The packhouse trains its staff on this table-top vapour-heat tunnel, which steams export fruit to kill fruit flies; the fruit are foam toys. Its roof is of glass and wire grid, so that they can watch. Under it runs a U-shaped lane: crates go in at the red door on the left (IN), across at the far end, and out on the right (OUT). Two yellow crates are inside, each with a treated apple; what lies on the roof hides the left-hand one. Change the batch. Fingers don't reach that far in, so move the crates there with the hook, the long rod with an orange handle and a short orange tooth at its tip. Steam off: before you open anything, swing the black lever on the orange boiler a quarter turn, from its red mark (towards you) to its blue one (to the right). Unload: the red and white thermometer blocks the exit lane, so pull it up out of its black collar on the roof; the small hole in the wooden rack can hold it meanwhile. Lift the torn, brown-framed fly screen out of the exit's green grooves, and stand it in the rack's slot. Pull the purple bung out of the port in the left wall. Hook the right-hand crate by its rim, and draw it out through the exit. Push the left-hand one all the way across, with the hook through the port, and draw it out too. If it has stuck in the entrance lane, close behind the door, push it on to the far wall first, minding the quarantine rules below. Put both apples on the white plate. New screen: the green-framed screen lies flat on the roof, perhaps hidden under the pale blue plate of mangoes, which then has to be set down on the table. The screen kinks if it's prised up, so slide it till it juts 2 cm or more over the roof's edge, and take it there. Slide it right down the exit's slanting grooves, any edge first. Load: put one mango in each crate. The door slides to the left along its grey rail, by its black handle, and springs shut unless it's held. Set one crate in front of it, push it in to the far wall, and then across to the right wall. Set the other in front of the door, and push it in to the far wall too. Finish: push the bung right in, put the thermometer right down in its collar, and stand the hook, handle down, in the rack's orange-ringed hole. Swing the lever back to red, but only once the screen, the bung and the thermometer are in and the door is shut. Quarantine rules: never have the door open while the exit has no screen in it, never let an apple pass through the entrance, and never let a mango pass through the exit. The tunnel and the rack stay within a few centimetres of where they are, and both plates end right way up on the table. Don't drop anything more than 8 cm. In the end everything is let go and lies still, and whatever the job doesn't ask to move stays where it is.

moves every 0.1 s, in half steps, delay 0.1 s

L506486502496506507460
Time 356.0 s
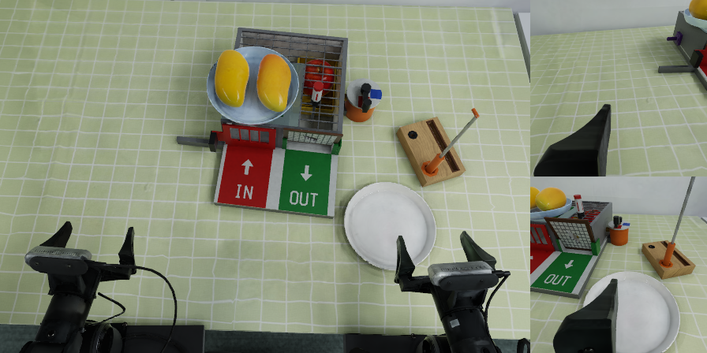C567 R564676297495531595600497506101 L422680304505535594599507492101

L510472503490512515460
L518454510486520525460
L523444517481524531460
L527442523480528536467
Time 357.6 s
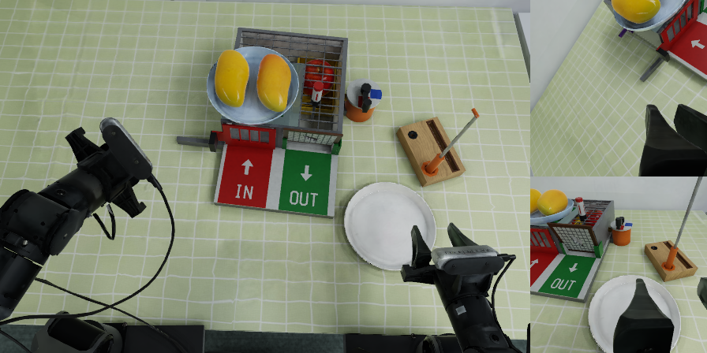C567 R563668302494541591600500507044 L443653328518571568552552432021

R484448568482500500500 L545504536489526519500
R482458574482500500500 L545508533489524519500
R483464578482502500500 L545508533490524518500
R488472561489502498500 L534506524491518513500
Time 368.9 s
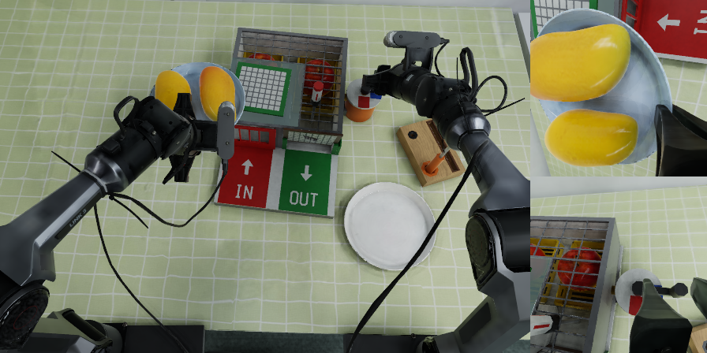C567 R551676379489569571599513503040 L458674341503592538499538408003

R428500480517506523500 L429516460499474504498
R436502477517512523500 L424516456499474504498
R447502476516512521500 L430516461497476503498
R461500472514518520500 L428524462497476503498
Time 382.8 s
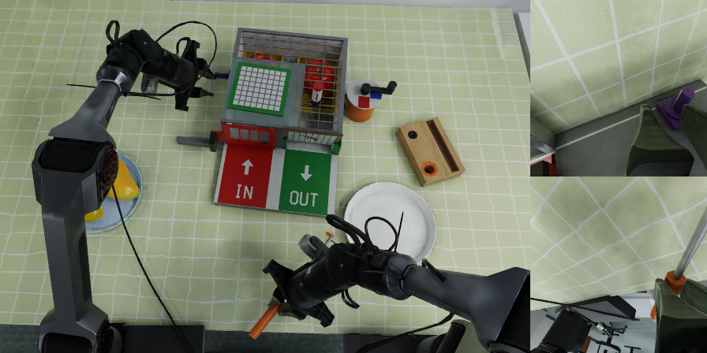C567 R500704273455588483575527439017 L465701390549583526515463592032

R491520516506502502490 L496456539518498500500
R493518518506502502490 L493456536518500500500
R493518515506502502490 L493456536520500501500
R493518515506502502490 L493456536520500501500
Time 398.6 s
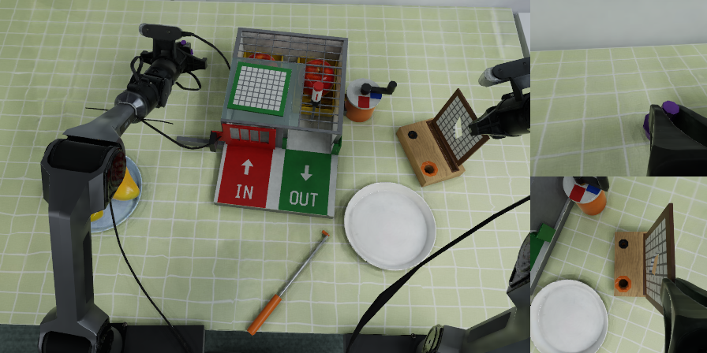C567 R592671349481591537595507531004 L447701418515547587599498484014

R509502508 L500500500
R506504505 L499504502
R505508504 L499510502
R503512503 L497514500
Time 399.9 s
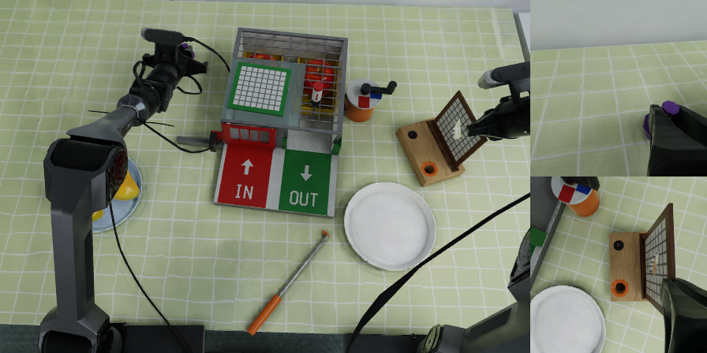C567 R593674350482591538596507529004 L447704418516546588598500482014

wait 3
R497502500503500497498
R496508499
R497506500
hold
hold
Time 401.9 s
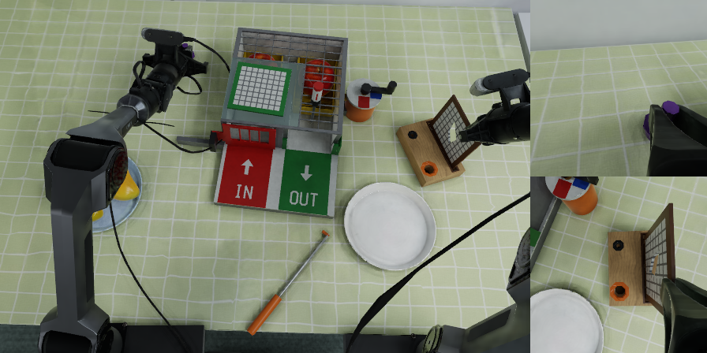C567 R592679350484590540596504529004 L447704418516546588598500482014

R500510500
R500508500
R500506500
hold
hold
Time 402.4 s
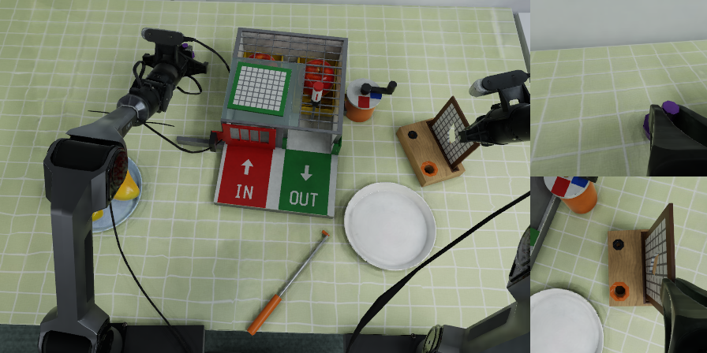C567 R592680350483590539596505529004 L447704418516546588598500482014

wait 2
L500500500500500500523
L500500500500500500523
L500500500500500500516
L500496503
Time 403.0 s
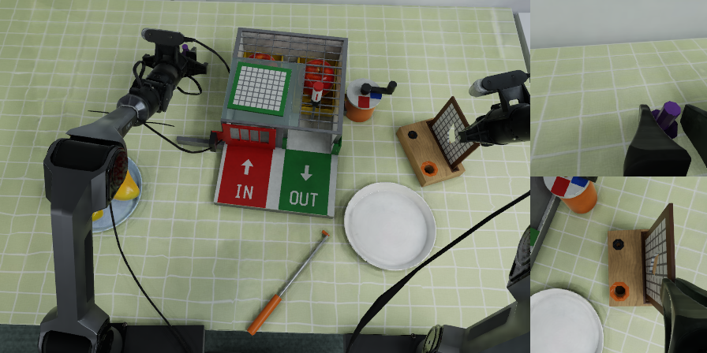C567 R592680350483590539596505529004 L447704418516547587598500482036

L500496503
L502496501
L502496501
L495484478
L492470454
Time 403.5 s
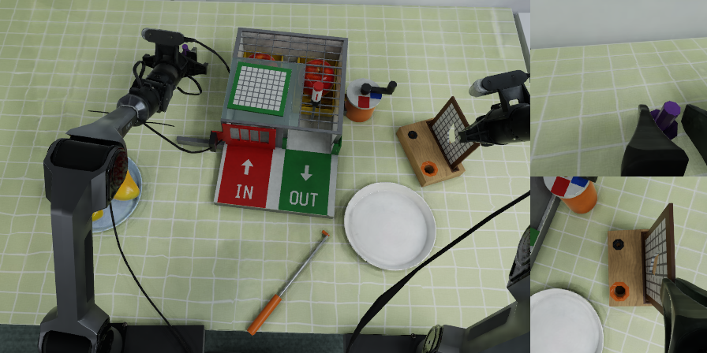C567 R592680350483590539596505529004 L447704417516547587598500482036

L495454438503502503506
L503442434506506505506
L507442440508508507500
L517440441508512509500
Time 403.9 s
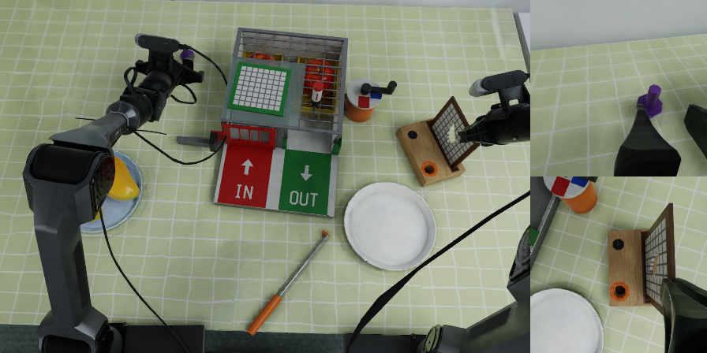C567 R592680350483590539596505529004 L446696407516547587598503480041

L528440440508516512500
L536440439508520515500
L531456455507516511500
L533462452505514510500
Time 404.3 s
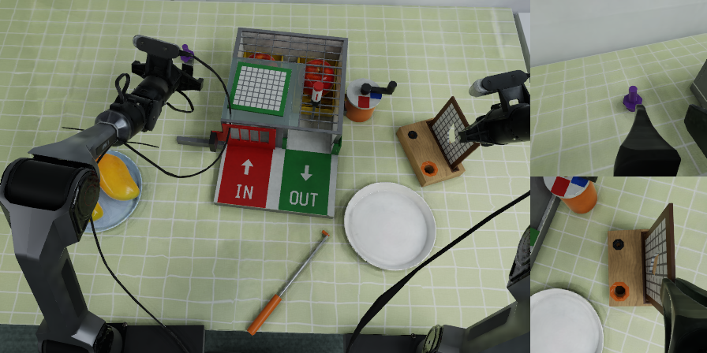C567 R592680350483590539596505529004 L450686398521545587595510472041

L535464443503516508500
L542460433503518508500
L531470448503514505500
L537478445499512502500
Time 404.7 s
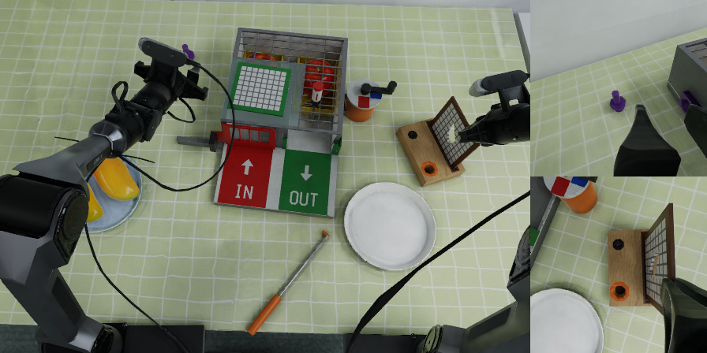C567 R592680350483590539596505529004 L455679389526544586592516464041

L542482439496510499500
L551480428494512498500
L540486444495510496500
L541494446491508492500
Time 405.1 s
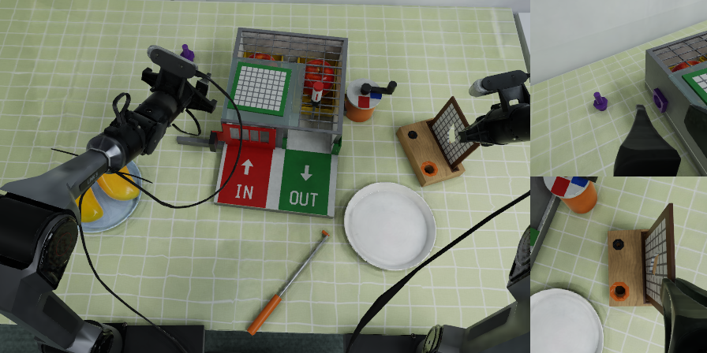C567 R592680350483590539596505529004 L461676381531544584590516458041

L548498441488506490500
L558498429485508487500
L545500444488506490500
L544504446485502484500
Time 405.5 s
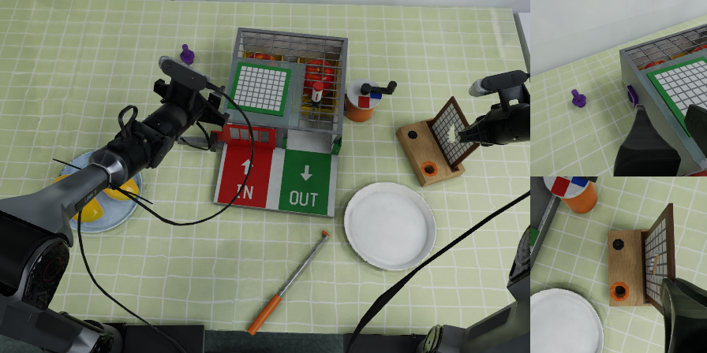C567 R592680350483590539596505529004 L470673371538546580588509453041

L549508442482502482500
L559512432477502480500
L546510447482502484500
L546514447479500482500
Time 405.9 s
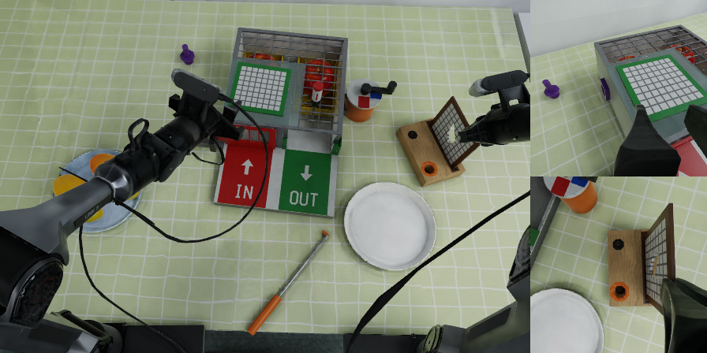C567 R592680350483590539596505529004 L477674363543549576587499451041

L549516442473498479500
L555518436473500479500
L556520432470498480500
L556524432467498480500
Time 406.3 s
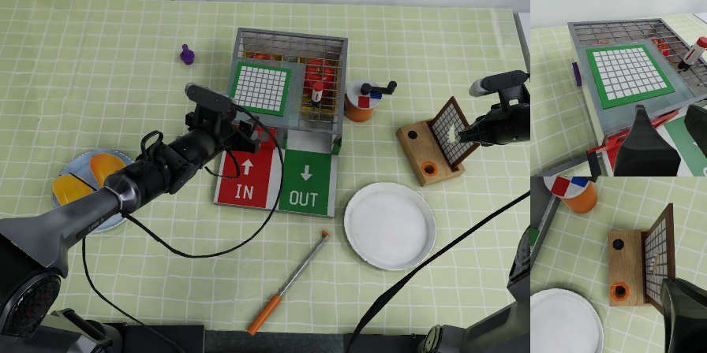C567 R592680350483590539596505529004 L487676353549553569586482452041

L548522438467496483500
R499510502 L546526437465496483500
R499522502 L547528433465496483500
R497526500 L545526438466496484500
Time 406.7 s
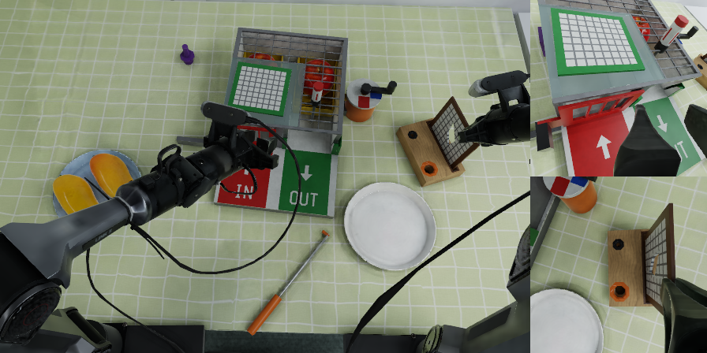C567 R592681351484591539596505529004 L496679343553560560584467458041

R499518502 L543528434465496486500
R499506502 L541534430462496489500
L539532436465496491500
R500500500500500500524 L537536432464496496500
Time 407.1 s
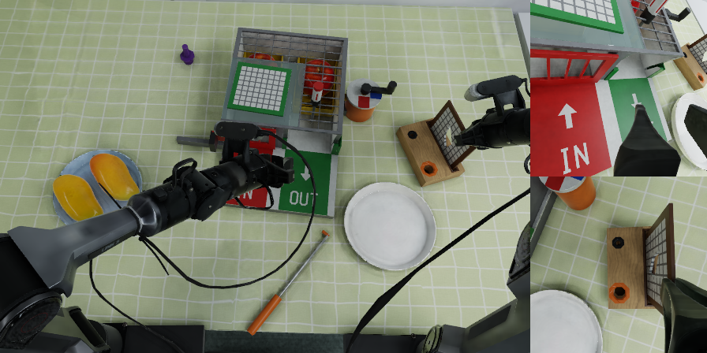C567 R591683350484591539596505529004 L503682333557565550582453468041

R500500500500500500524 L537542426463496497500
R500500500500500500515 L533540431464496498500
R503478500 L526544427465498504500
R504458501 L518548423464498508500
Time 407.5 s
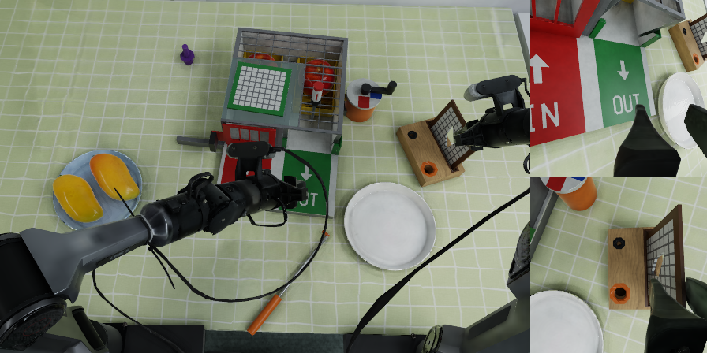C567 R591683351483590539596505529026 L508687322557572539582447477041

R504444501 L515550424464496508500
R482442511502502494514 L503552423469500515500
R462446523506504490514 L494552424472504521500
R444450534509504487507 L484554423474506525500
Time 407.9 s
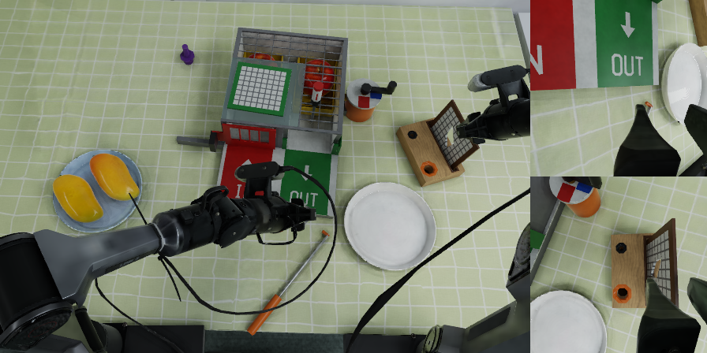C567 R588677352484591539596505529040 L509693310553581526585449487041

R433460538512504489500 L475550431482510527500
R432466539515504489500 L468542439489514528500
R432472539516504490500 L463540445494516529500
R450474531515504492500 L467534456495512525500
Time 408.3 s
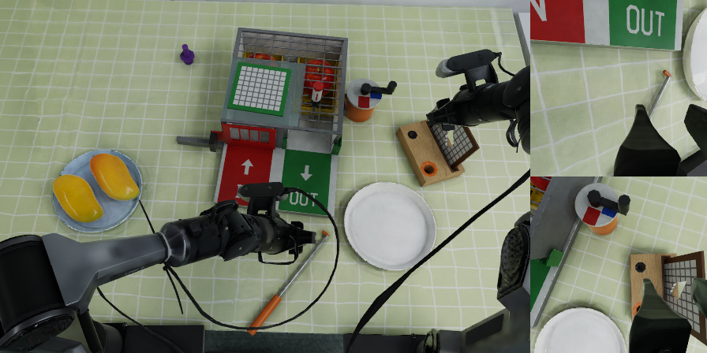C567 R576674357487590542596500529040 L507697301544588518589458485041

R448470527517502496500 L468526457496514523500
R444464526520502496500 L467522456499518523500
R431462528521502497500 L462520452500520524500
R448468521518502497500 L467514461500516521500
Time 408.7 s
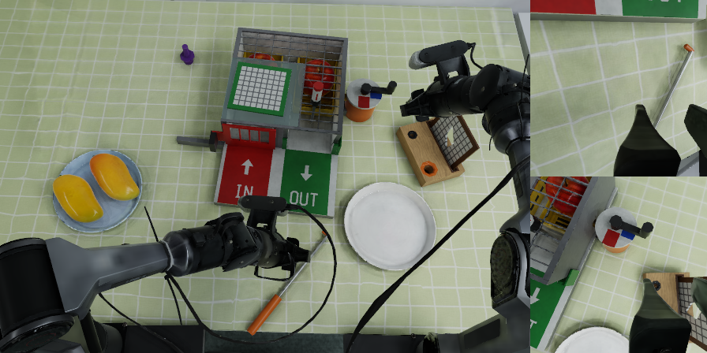C567 R564671362489586550596496529040 L502701294534593514592470475041

R446464517518500500500 L470508458502516520500
R443460517519500503500 L471506454502518520500
R432454518520500504500 L471504448503522521500
R446458514519500503500 L473504458501518517500
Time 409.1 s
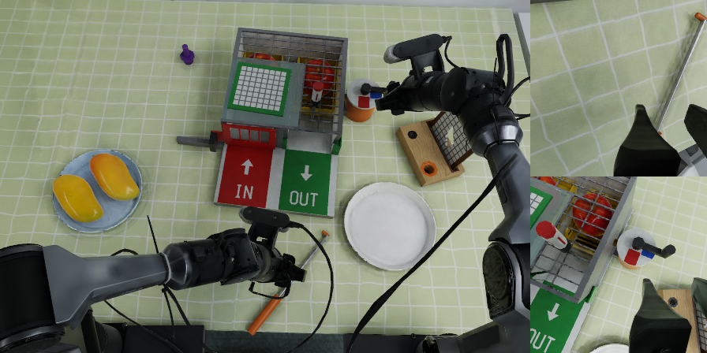C567 R553668364487582555596496529040 L498701287527596512591479465041

R443458511519500503500 L471502454503518515500
R437458512519498506500 L471498448504520517500
R426458510520498507500 L470496440504524520500
R443462509519498506500 L474498451504518517500
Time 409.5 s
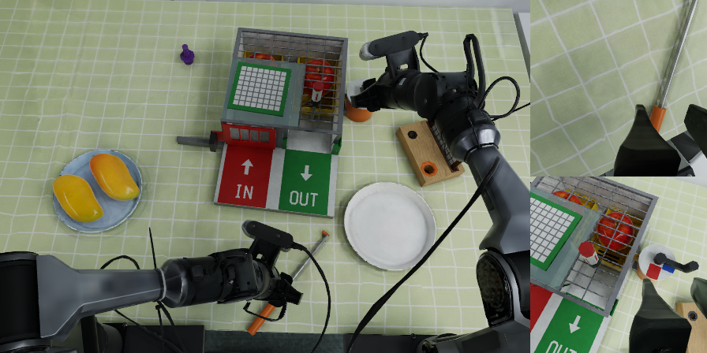C567 R541665365483578560595497531040 L496699280522597512588486454041

R445474506516498506500 L472496452505518515500
R451488502512498505500 L474494454504516514500
R453496499509498505500 L475492455504516514500
R460500500507500504500 L476494461502514513500
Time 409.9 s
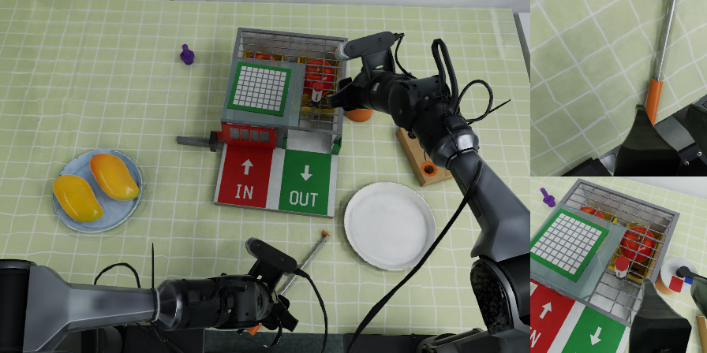C567 R531663365479574564595498533040 L493698272517598512583492445041

R465502501506500502500 L480496467504510511500
R480500504 L486498480502506507500
R486502504 L487496484503504505500
R489504504503500500500 L487496484502506504500
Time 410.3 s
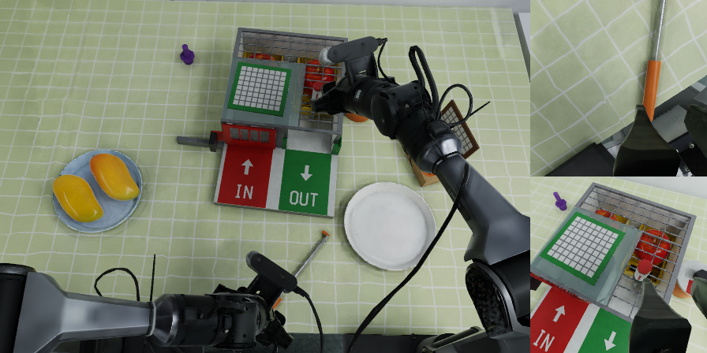C567 R526664364478573565594499533040 L491697268515598512580495441041

R489506504 L487496484503506505500
R489506504 L487498484503506505500
R489504504503498500500 L486498485503504505500
R487504502 L486496485503504505500
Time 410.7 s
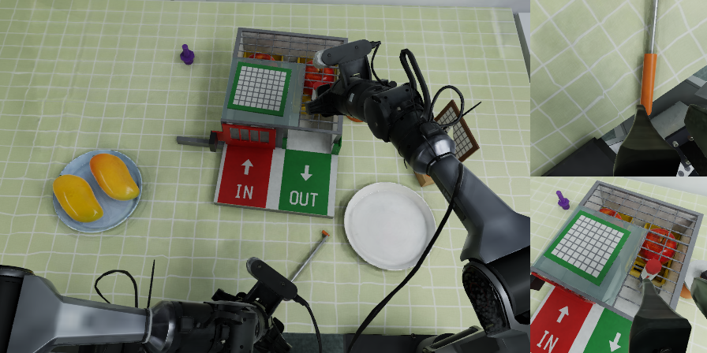C567 R523666364477573564594500533040 L491696266514598513578497438041

R490502502 L486498488500504506500
R495500503 L490500494
R500498506 L493502496
R503498505 L493502496
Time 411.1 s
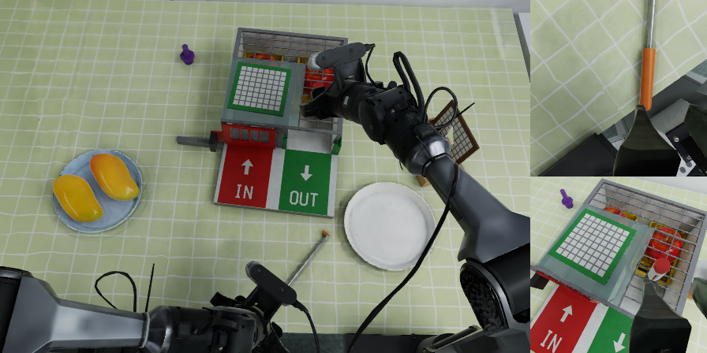C567 R522666363477573564594500534040 L490695265513598513578498437041

R503496505 L493502496
R503498505 L493502496
R503498503 L493500496
L495500496
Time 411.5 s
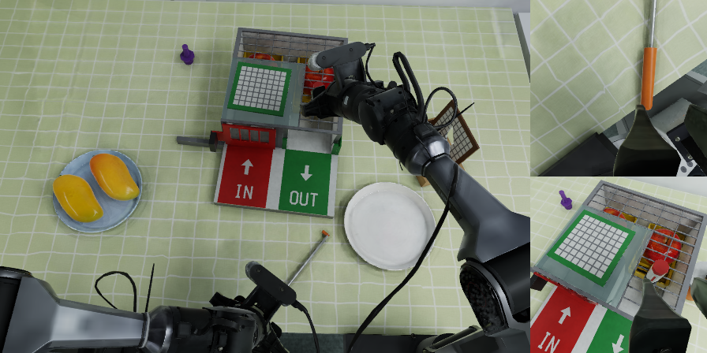C567 R522666364477573565594499534040 L490696265513598514577499437041

hold
hold
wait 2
R498512511 L503524503
R493522523 L506544505
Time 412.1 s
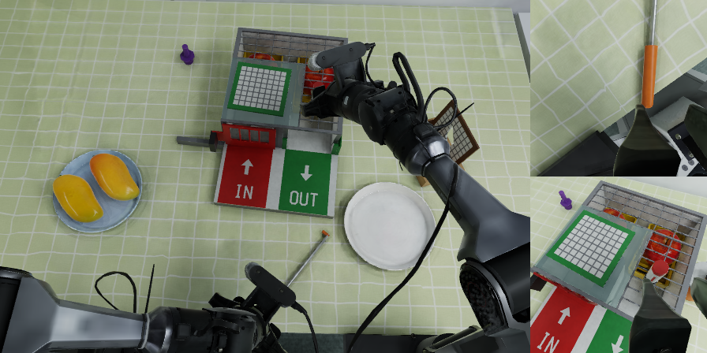C567 R522667364477572565594499534040 L489696265512598513577499436041

R495520522 L505542507
R493518523 L506548508
R495512525 L508546509
R493510526 L508548512
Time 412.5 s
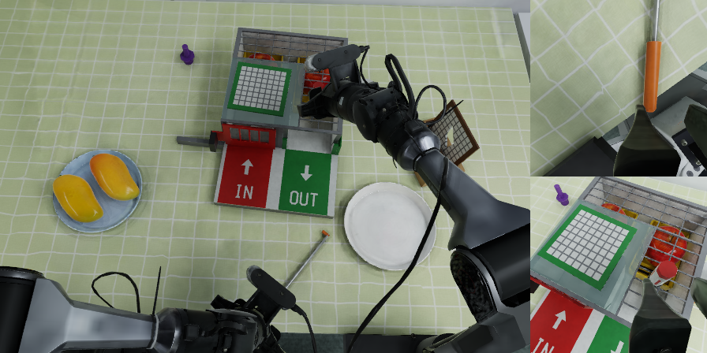C567 R521672367477573564594499534040 L490702264512599512576499435041

R493508523 L507542511
R496504520 L507536511
R496502517 L505530510
R497500516 L505528510
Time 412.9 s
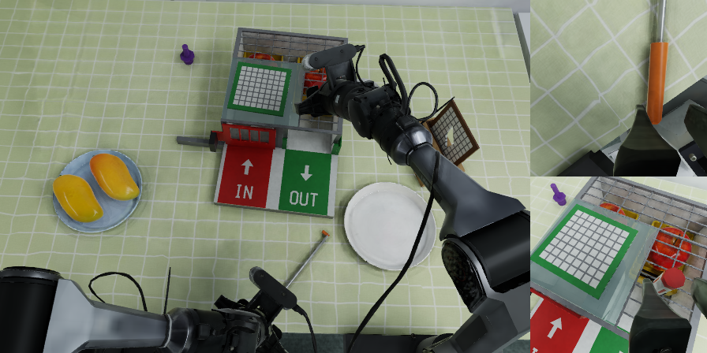C567 R520674369478573564594499534040 L490706265512598513576499435041

R495500515 L502528510
R495500515 L502528510
R495500515 L502528510
R498496511 L501522508
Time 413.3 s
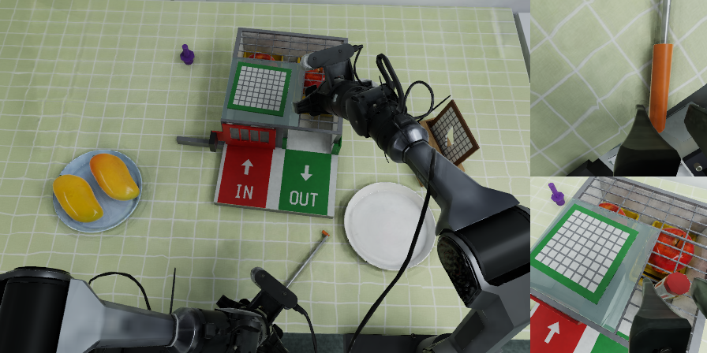C567 R520676371478573564594499534040 L491710265512598513576499435041

R498494509 L499516507
R499492507 L499512507
R499492507 L500512506
R499492507503500503468 L500512506503496500460
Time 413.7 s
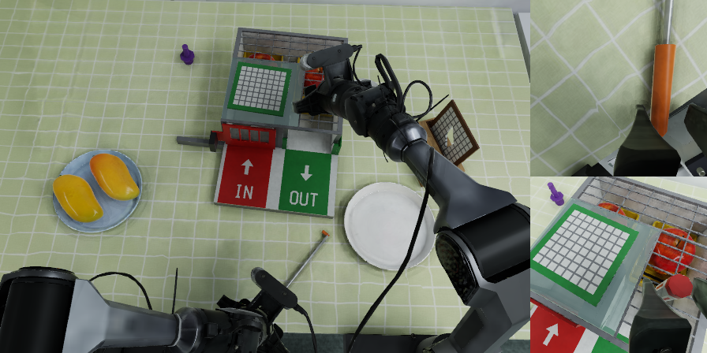C567 R520676371478573564594499534040 L491711265512598513577499436041

R498492506503500503468 L500508506503498500460
R499492504502500501483 L499504504500498500474
R499494504502500501490 L499502502500500500485
R499494502502500501490 L500502500500500500485
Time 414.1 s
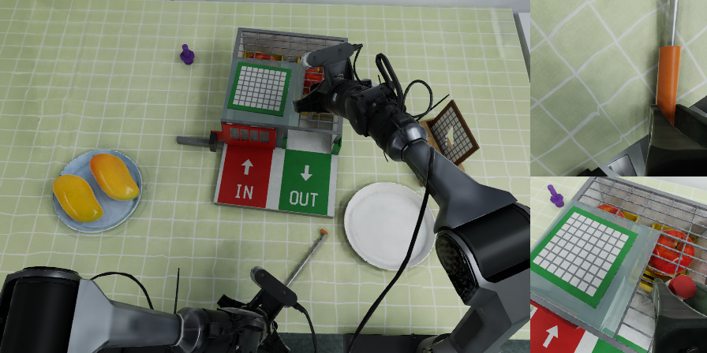C567 R520676371477573565594499534020 L491711266512598514577499437016

R499494502502500501490 L500502500500500500485
R500494503
R499496502
R499496502
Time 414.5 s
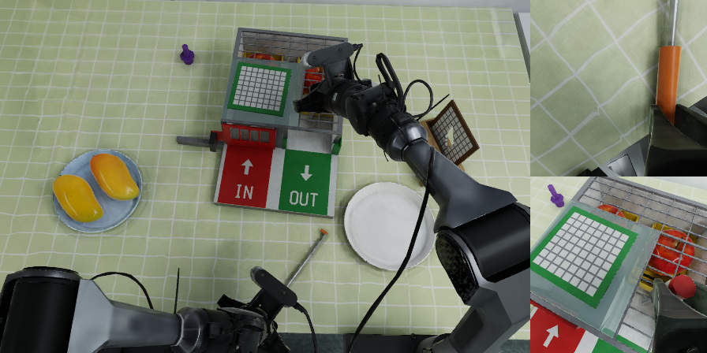C567 R520676371477573565594500534020 L491711266512598514577499437016

R499496502
R499496502
R499496502
R499496502
R499496502
R499496502
R499496502
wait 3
R500470500
R500442500
R501416498
R503398497
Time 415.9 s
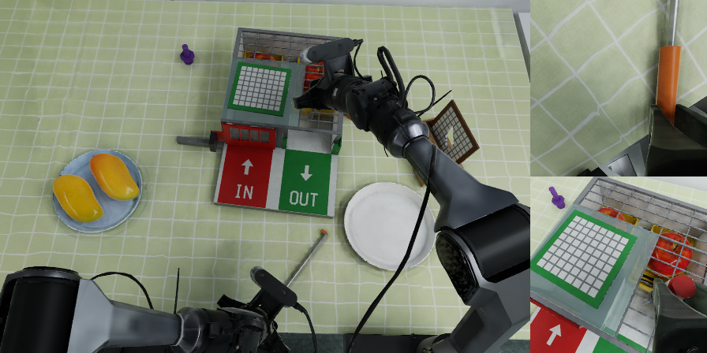C567 R519671372478574564594500533019 L491711266512598514577499437016

R502392494
R504396493
R503416490
R506432487
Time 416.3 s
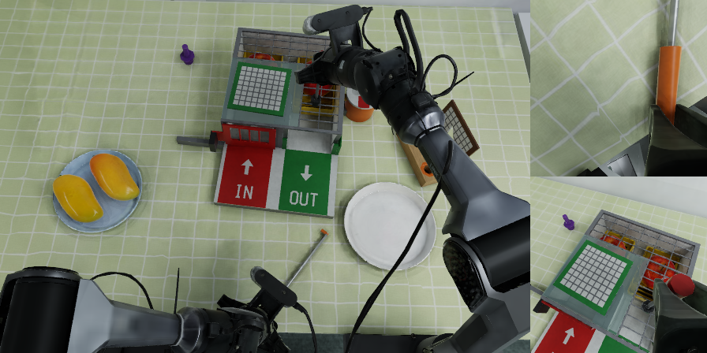C567 R519652374476570567594500533019 L491711266512598514577499437016

R506468484493498496490
R507498482491498495490
R533512489493506496490
R561510494497512497490
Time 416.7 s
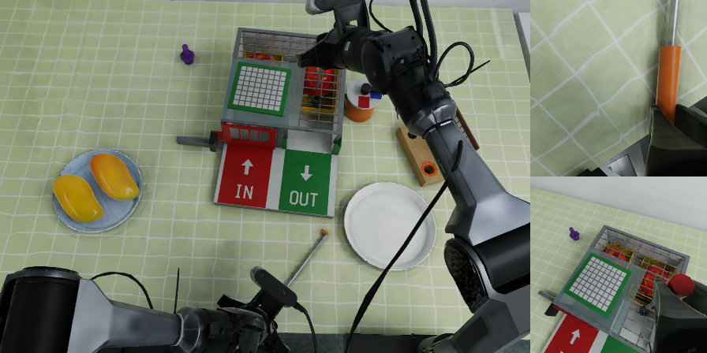C567 R520645374476570568594500533019 L491711266512598514577499437016

R583516495498518499490
R592522494498520499490
R592528492496522499490
R562526490494514498490
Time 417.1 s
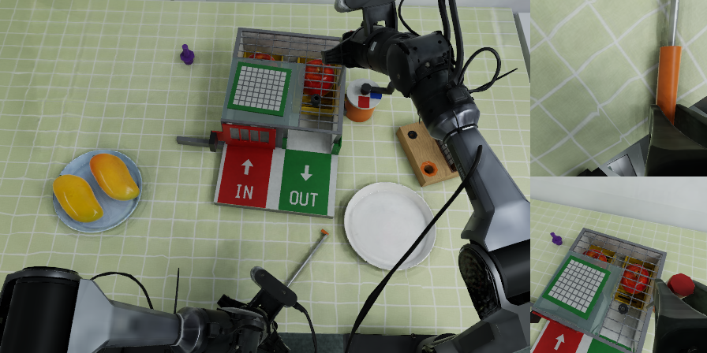C567 R533646375483568572597500523019 L491711266512598514577499437016

R561534484493514499490
R568542479491514498490
R582548478490518497490
R559540480491514498490
